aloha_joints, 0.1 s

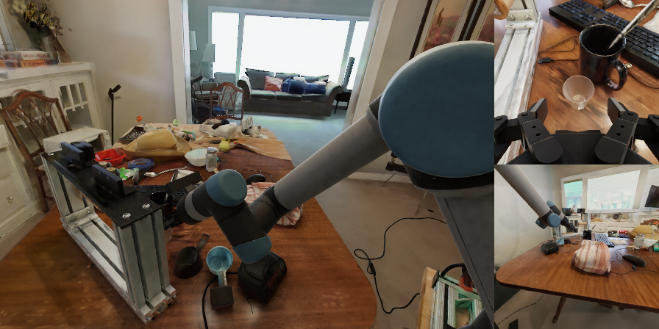R joints -174 -52 106 -188 -94 4, 722 194 105, 71 0 -71, 0 -100 0, 72. Camera 248 503 563, 54 -72 -44, -78 -63 8
[-3.035, -0.913, 1.844, -3.285, -1.645, 0.077, 0.85]

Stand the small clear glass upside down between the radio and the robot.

[-3.036, -0.903, 1.838, -3.288, -1.644, 0.077, 0.85]
